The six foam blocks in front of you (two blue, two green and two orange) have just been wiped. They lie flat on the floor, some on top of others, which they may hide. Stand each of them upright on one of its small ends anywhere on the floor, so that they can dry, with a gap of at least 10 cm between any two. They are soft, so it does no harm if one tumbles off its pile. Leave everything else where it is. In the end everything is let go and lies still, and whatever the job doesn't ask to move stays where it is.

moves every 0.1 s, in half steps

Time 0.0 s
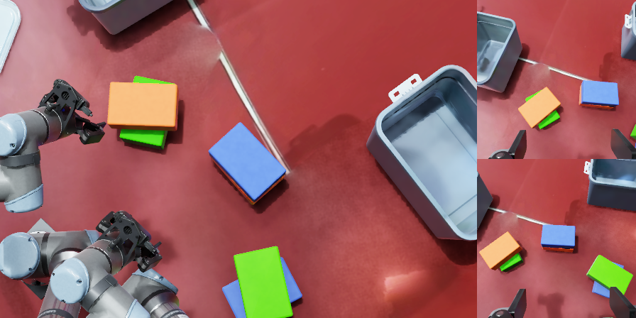C581 R453899270532587537574501433087 L419900339534587535574498433088

R494512509498500501500 L505510496502506506500
R490524517495502504500 L507520492504510509500
R481554539491502509500 L514544485510522520500
R475580558487504512500 L520564480511532529500
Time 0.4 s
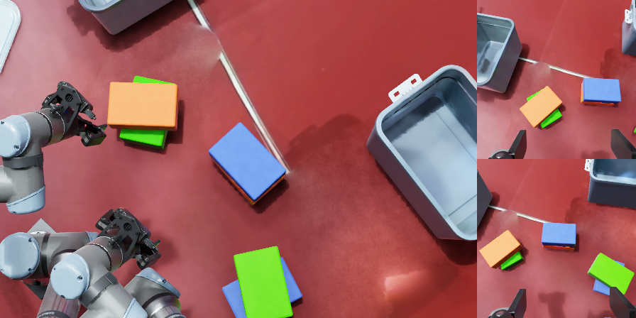C581 R451902272531588535574501432087 L420902338532588535572502430088

R476610579485500521489 L526584478514544537489
R479634597483498527489 L529598479513552542489
R486654609485494533478 L529608486510558545478
R492666617487492539478 L530616493509560546478
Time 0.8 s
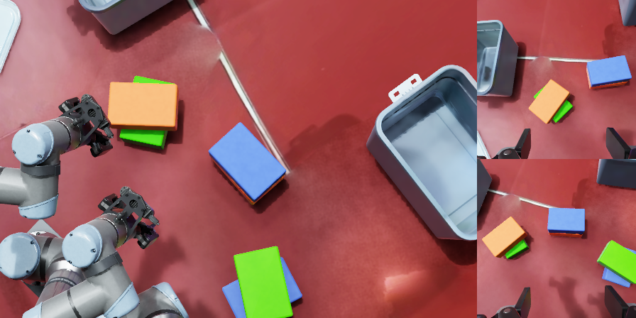C581 R448917282522593529573504432078 L424913336524591535555517418078

R500674622492488543475 L528618502506562545475
R504678621494486546478 L528620507503562545478
R510682619498482548475 L525620514500562544475
R510684616501480549478 L525620517497562544478
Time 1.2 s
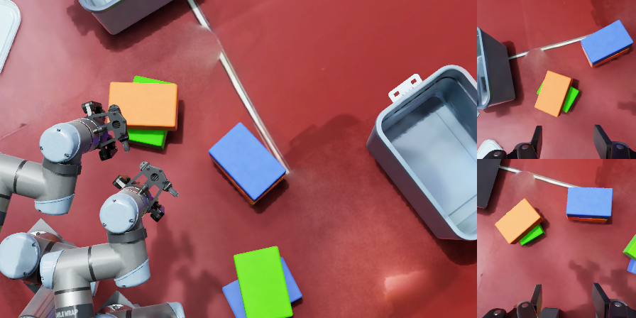C581 R447938297502597526575515436056 L427928336515594531528526408056

R512684615504480549476 L522622524496564542476
R512684612505478551479 L520624527493564542479
R511684611508478551480 L519630536492566540480
R510686609509478550483 L516634543488566538483
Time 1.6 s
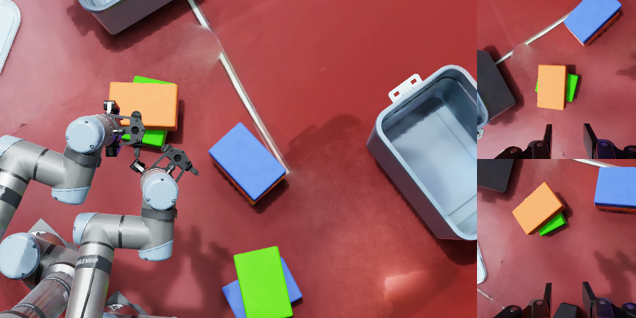C581 R448960311480594526576532443035 L429942340506596526498526404035

R506686607512478551488 L512646558483568537488
R502688605515478548490 L510654572479568535490
R496686600516478545495 L506664587472570533495
R492680597519478543500 L504670601468570531500
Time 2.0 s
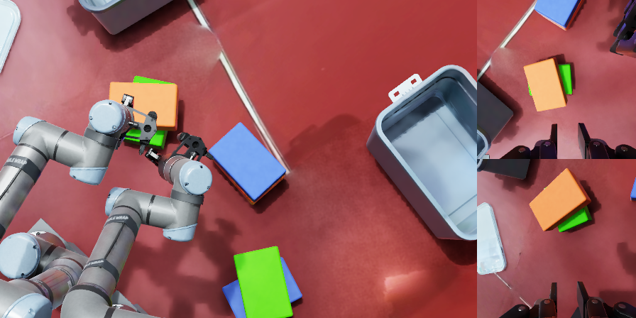C581 R448979323461588528573548451025 L430958346498598519471517406025

R486672589520478537500 L501674610463568527500
R482666585520480535500 L499676617462566525500
R478656578520482530500 L497678621460564524500
R474650573520482527500 L498678623459562522500
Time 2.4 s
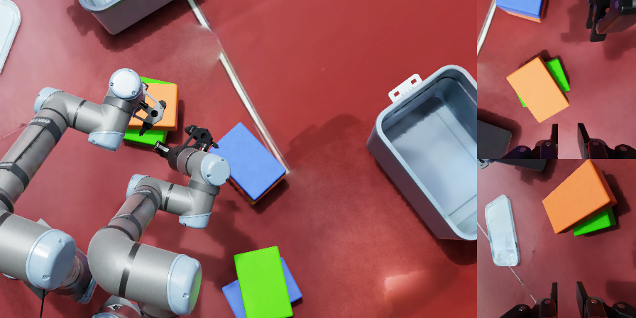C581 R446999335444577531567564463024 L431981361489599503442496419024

R469642570519484523500 L496680624461562521500
R467638566520484520500 L496680624461562521500
R465632565520484517500 L496680624463560520500
R463630561520484517500 L496680624463560520500
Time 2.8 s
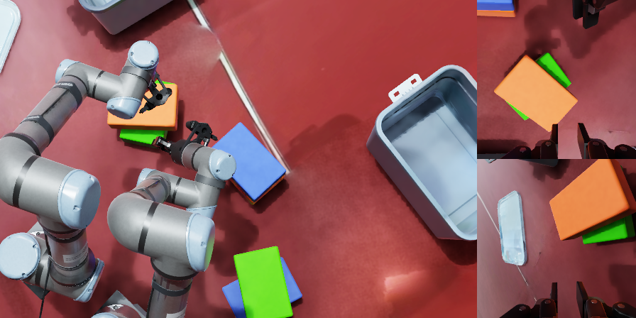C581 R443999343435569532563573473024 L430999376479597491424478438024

R460628561521484515500 L495680622463560517500
R459626559521486515500 L495682622463560517500
R458624558521486515500 L497682621463560517500
R457624556521486515500 L496682620465560516500
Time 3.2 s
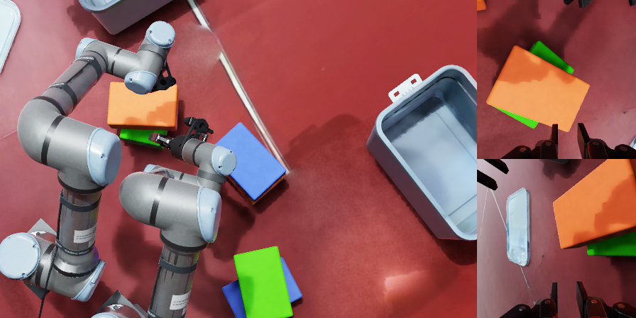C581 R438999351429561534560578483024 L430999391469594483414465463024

R457622556521486512500 L494680618466558518500
R456620555521488512500 L496680617467558516500
R461606548518490511500 L495660602471552514500
R465592540517490510500 L495640588474546512500
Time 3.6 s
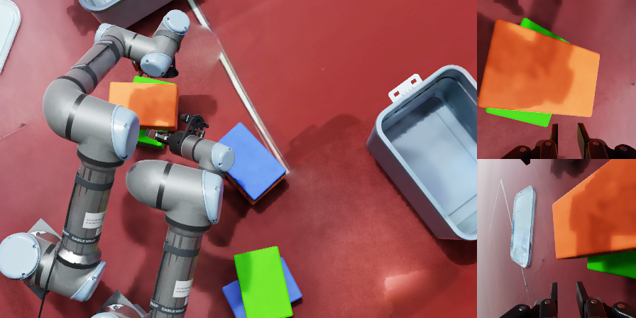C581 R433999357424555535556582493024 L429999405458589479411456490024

R476566528512494506500 L496598560481532509500
R483542517508496504500 L498564538489522505500
R489524508 L500536520494512502500
R494512505 L500518510497506502500
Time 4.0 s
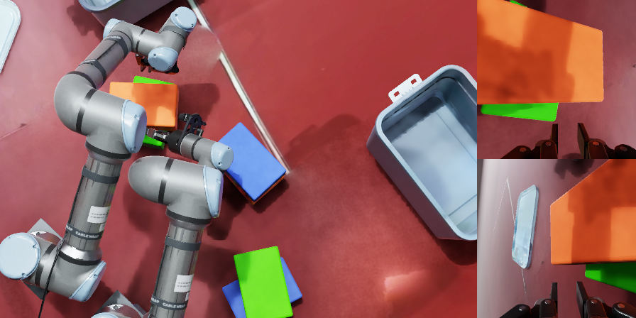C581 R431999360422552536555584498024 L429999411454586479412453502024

R496506501 L501510504
R497504500 L500506503
hold
hold
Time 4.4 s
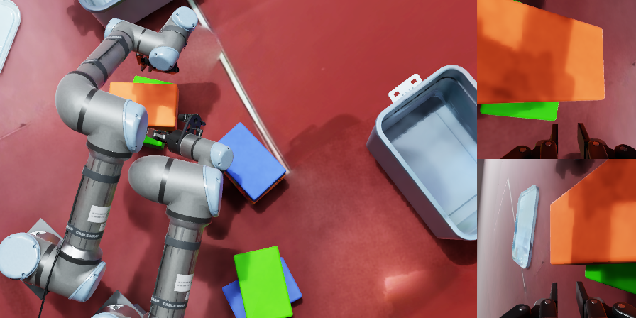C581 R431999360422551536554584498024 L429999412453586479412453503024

hold
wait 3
R495518504 L499518498
R489536505 L494536499
R477570509 L489568498
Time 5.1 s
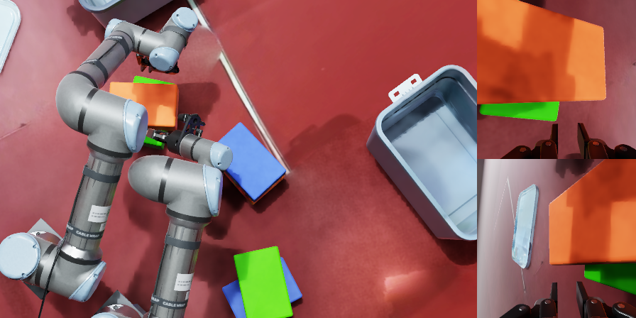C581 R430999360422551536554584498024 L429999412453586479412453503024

R469596512 L484596499500502500500
R463612514 L480612497
R462622515 L478620494
R466608518 L479608488
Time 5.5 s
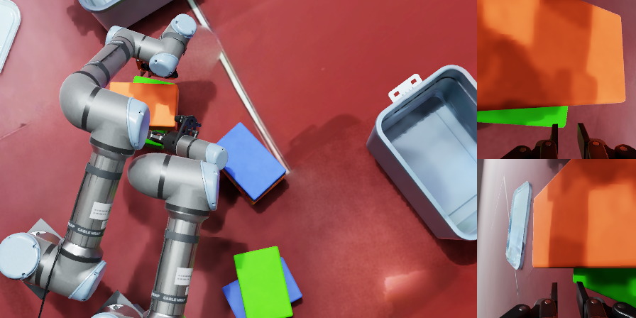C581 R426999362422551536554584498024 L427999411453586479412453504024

R470594520 L481594484
R478566524 L486566478
R486544528 L488544474
R493526528 L492528471
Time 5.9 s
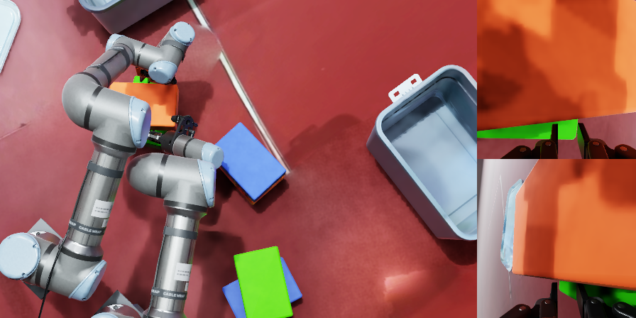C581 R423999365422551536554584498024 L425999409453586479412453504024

R498514528 L494516472
R500502520 L496502478
R501490514 L499490486
R500468510 L499466488
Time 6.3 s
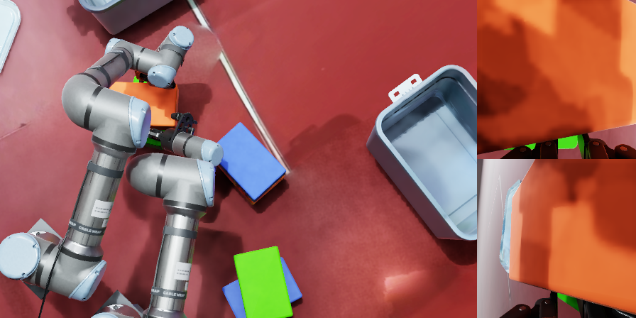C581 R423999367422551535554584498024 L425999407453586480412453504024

R501448509 L501448492
R501434509 L500438493
R501428509 L500434493
R503444508 L500450493
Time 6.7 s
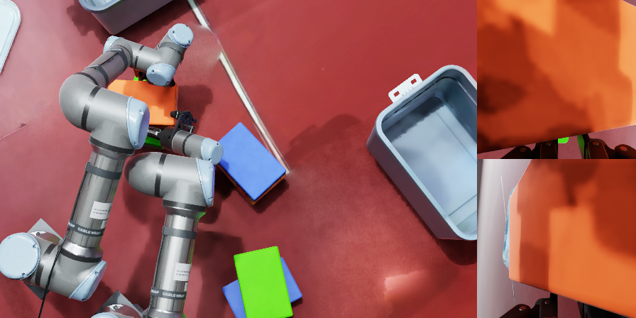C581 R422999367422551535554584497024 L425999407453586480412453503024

R502458506 L500466493
R502474506 L500480493
R502482506 L500490493
R503488508 L500494493
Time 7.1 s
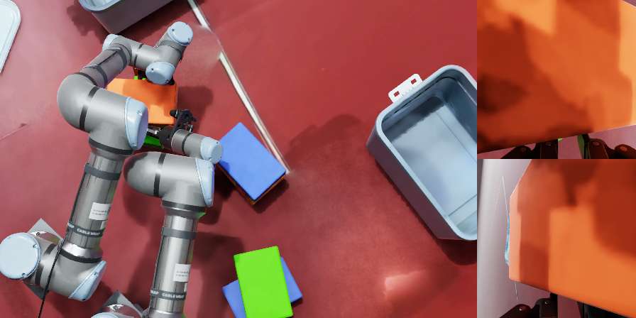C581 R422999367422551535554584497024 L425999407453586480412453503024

R503490508 L500498493
R503492508 L500498493
R503492508 L500498493
R503492508 L500498493
R503492508 L500500493
R503492508 L500500493
R503492508 L500500493
R503492508 L500500493
R503492508 L500500493
R503492508 L500500493
R524486512502498493500 L516490498500496493500
R546480519505494486500 L532482504502492486500
R584468530508486474500 L562466514504484475500
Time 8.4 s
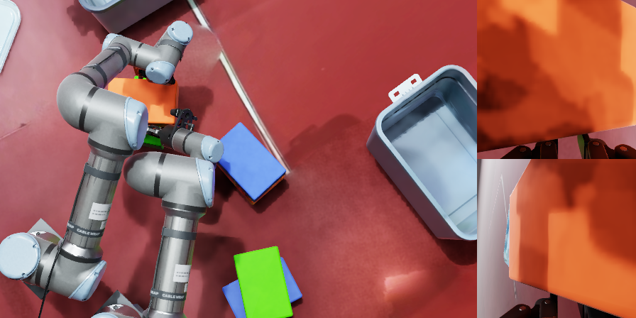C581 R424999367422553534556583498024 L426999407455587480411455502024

R615458540510482466500 L585454525507480465500
R639448548511478457500 L604446533507476458500
R653442554512476452500 L617442538506476451500
R662438560512474445500 L623442544507476445500
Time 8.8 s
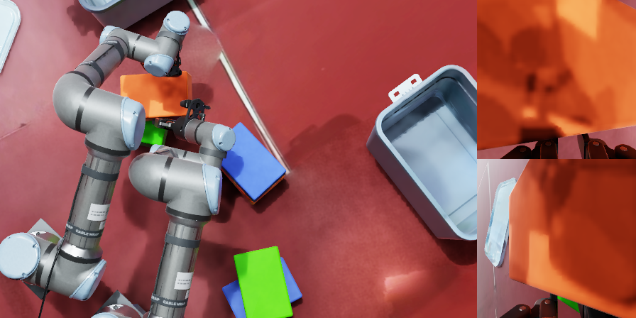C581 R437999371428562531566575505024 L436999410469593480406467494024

R666436565512474442500 L627442546508476443500
R668442568512474439500 L630450549508476437500
R669446570513474436500 L633456549510476436500
R670460574515474432500 L632472552511476433500
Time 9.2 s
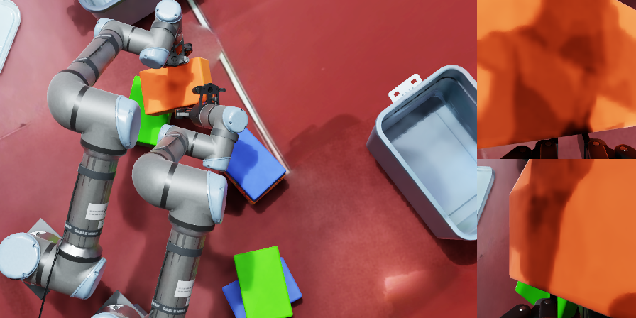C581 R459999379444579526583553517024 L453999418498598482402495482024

R671472576517474428500 L633484554513476429500
R669490580520474426500 L631504558515474425500
R668506581522472425500 L628522557516474424500
R664520583523472424500 L623540557518474423500
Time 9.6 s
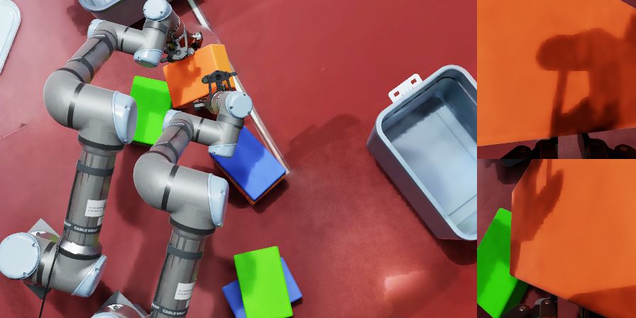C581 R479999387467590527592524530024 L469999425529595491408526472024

R663532584523472424500 L620548556521474423500
R658540585526472424500 L620554556523474424500
R657544586528472423500 L620556556526474424500
R655546587533472424500 L620558556531474423500
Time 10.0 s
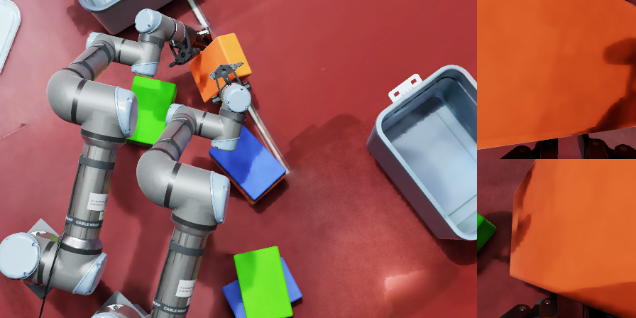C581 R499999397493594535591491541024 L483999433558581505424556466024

R652548587535472422500 L619558554532474422500
R640544581535474430500 L610552549534476428500
R629540572535476435500 L601548540533478434500
R600542553528482450500 L578546525527484448500
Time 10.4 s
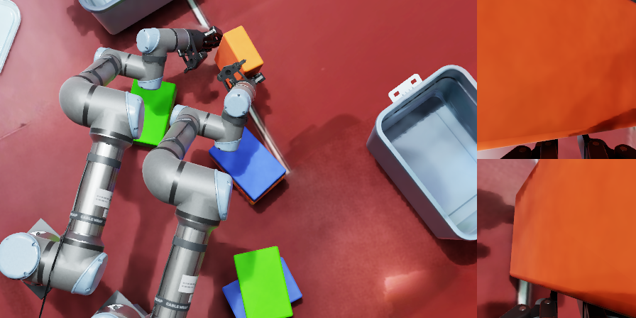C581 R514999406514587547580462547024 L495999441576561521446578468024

R573546539523486464500 L558548512520490463500
R545546524515492477500 L537548503512494476500
R525544514509496486500 L525546497507498485500
R513532508505498494500 L515534494504500492500
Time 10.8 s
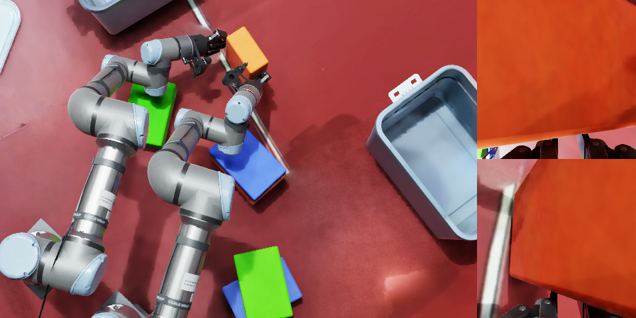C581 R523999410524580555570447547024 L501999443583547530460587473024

R506520505 L511522495
R502510503 L508512494
R501502504 L507506492
L505504494
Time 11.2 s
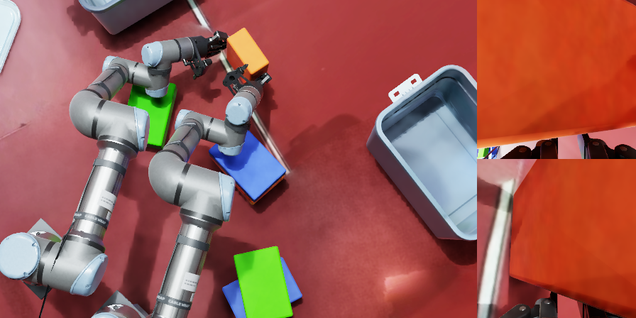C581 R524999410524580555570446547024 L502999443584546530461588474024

L505502494
L505502494
L505500494
L505500494
L505500494
L505500494
L505500494
L505500494
L505500494
R507498490 L498500507
R515496477 L489498518
R519490461500498500500 L470498527497500500500
R522482449498496501500 L453498534
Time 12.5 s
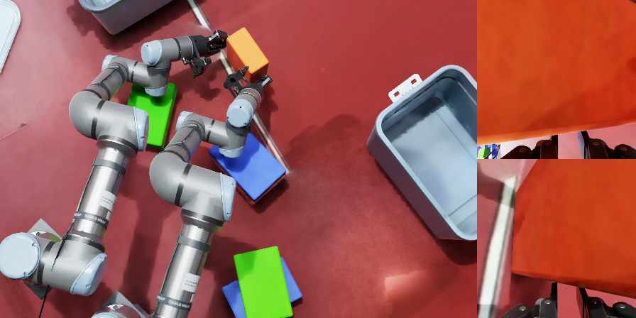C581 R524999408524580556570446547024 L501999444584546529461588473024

R511460437495490504500 L419496517493492500500
R495444429493484508500 L393496496490488500500
R467432425493476510500 L365490467486482501500
R443426422491470511500 L346484444482480503500
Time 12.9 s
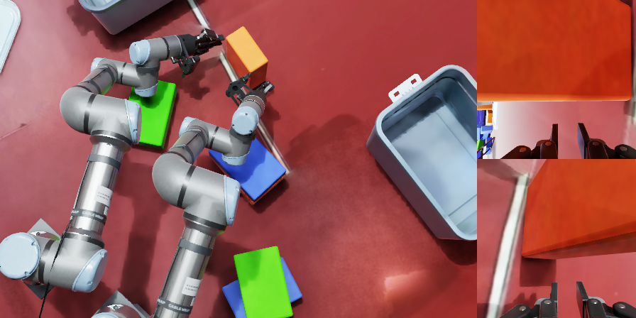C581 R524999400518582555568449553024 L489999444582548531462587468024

R417434430494466512500 L335482422481476504500
R396442439495462511500 L330480409479476505500
R379460450497460510500 L330478399479474505500
R367476456499458508500 L329478392479474505500
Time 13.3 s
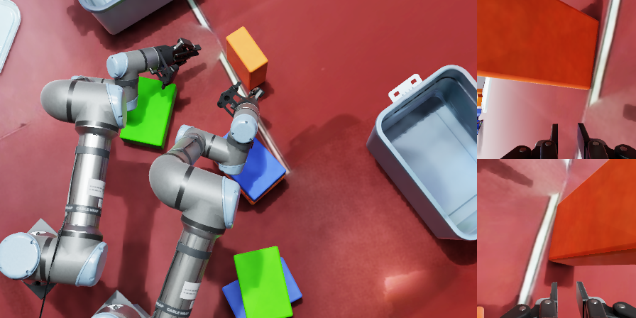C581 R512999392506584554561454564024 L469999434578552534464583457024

R357490460500458507500 L332478388479474505500
R354500463502458506500 L333478386479472505500
R352508464505458506500 L334480384479472505500
R352512464505458506500 L335482382479472505500
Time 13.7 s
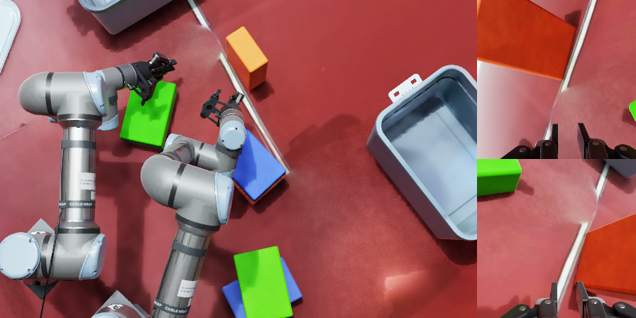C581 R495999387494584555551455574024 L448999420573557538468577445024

R351514462505456506500 L335484382480470507500
R351514462505456506500 L337486381480470507500
R351516462505456506500 L337488381479468508500
R351516462506458505500 L337488379479468508500
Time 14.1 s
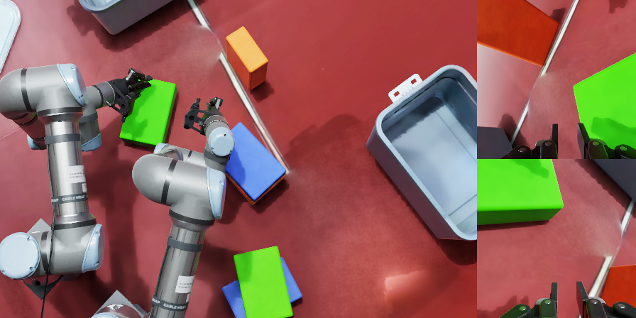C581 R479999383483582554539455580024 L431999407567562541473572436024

R351516462506458505500 L340490382479468508500
R352520460506458505500 L342490382481468509500
R370520461505464506500 L362490395483472507500
R386518466504468505500 L380490410486474508500
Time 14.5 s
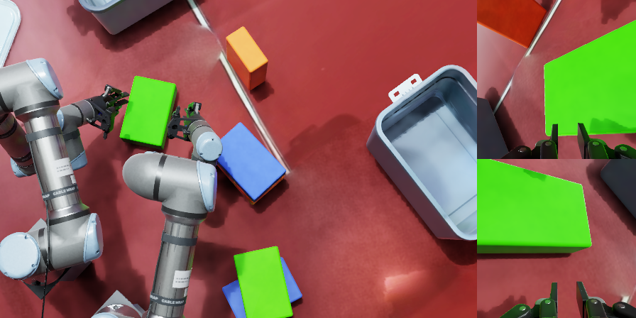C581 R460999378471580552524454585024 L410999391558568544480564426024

R421512476502478503500 L417492437491482504500
R451508484501486502500 L447492462495488504500
R473504490501492502500 L470494480497494502500
R486502495 L484496492
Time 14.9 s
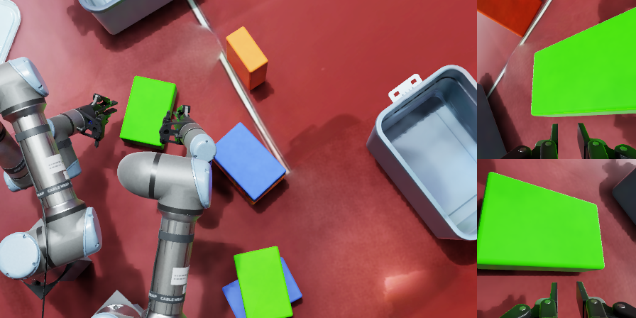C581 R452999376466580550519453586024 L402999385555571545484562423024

R493502498 L493496498
R496502498 L496496501
hold
hold
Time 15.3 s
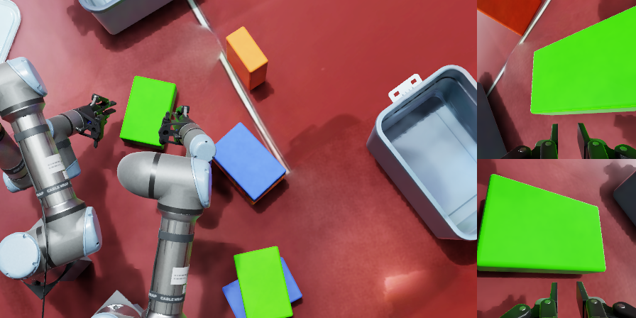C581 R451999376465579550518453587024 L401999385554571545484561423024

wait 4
R501520504 L502522503
R500540507 L504542509
R501572514 L507576517
R499598518 L511604522
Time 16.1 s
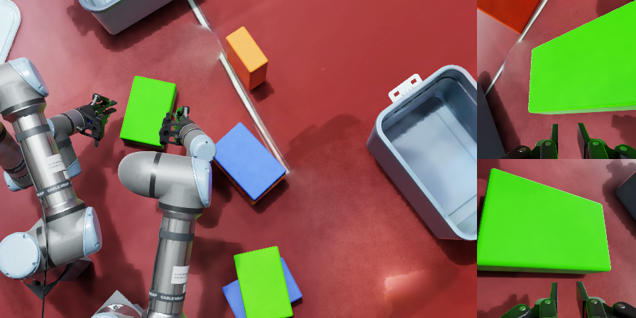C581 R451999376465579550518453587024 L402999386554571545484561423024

R495614524 L515618524
R493622525 L518626524
R488608524 L523612521
R484592522 L526596516
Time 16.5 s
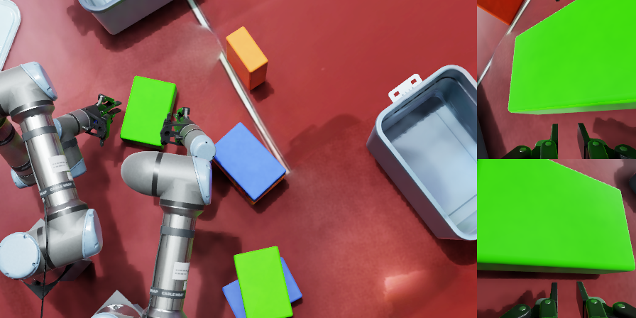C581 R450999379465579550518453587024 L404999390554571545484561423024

R479566518 L529568509
R476544515 L531546502
R474524512 L529528496
R474512509 L528516494
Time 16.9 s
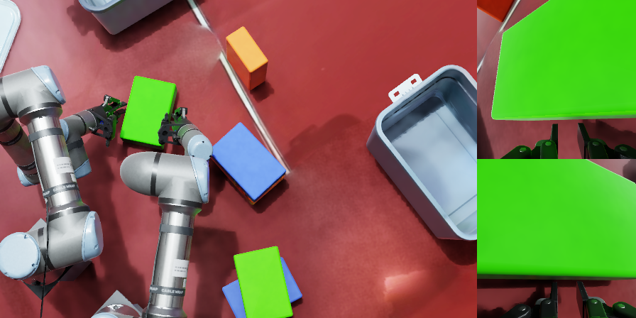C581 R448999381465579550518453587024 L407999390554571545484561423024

R480498507 L521504495
R486488505 L514492495
R492468503 L509472496
R492448503 L508452494
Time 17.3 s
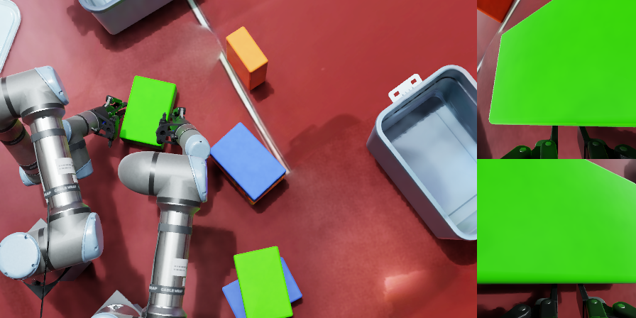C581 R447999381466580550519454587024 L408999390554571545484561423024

R494434505 L508440497
R492428506 L506434495
R494444505 L505450496
R494460505 L505466496
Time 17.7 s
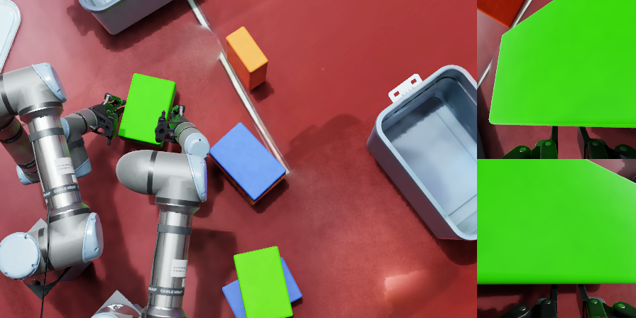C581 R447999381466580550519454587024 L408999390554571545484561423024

R494474505 L505480496
R494484505 L505490496
R494488505 L505496496
R494490505 L505498496
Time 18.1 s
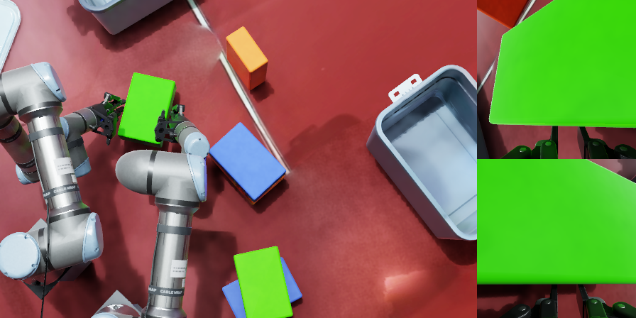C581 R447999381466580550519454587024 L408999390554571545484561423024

R494492505 L505498496
R494492505 L505500496
R494492505 L506500495
R494492505 L506500495
R495492506 L506500495
R493492508 L505500496
R493492508 L505500496
R493492508 L505500496
R493492508 L505500496
R484484495491498501500 L496492481490500500500
R474474482481494504500 L486482463480496503500
R457460457463490507500 L467468435461492504500
R445446438447486509500 L454454413446488507500
